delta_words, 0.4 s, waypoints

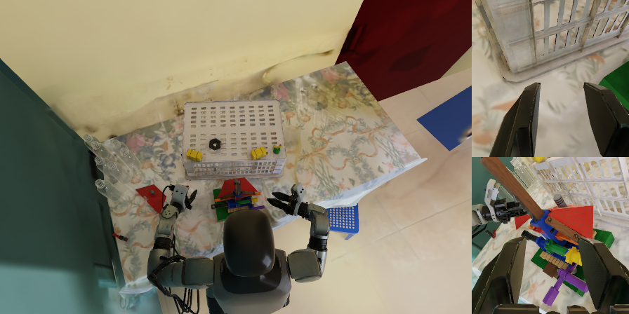R 138 980 301, -87 22 44, 48 59 65, 40. L -177 1071 361, 39 47 79, 91 -3 -42, 35. Camera 1163, 0 90 43, 100 0 0

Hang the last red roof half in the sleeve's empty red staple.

R right 0 tipaway 0 close 1 L left 61 down 6 near 9 tipaway 1 ccw 27 tipleft 3 close 1
